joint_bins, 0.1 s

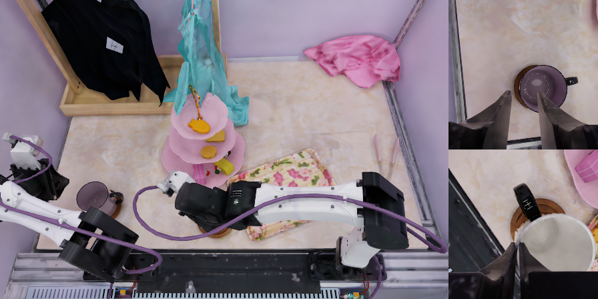R joints 81 92 72 -35 15 17, 100 75 135, 34 50 -79, 85 -53 3, 5. L joints 68 62 61 -73 52 64, 175 432 206, 79 -13 -60, -11 -99 8, 29. Camera -180 -23 954, 50 4 -86, 1 -100 -5

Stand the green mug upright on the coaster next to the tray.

129 129 125 131 128 128 0 128 128 128 128 128 128 86
